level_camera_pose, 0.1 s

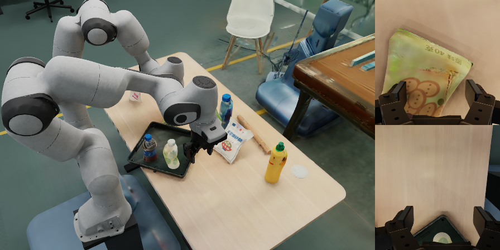R 45 851 731, 0 100 0, -84 0 -53, 66. L -69 1086 1231, -2 100 0, 98 2 19, 62. Camera 1121, 0 69 72, 100 0 0
R511713433500600500416500447066 L483772558498600500598502519062

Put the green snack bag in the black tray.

R511713433500600500416500446066 L480770556500600500597500525062
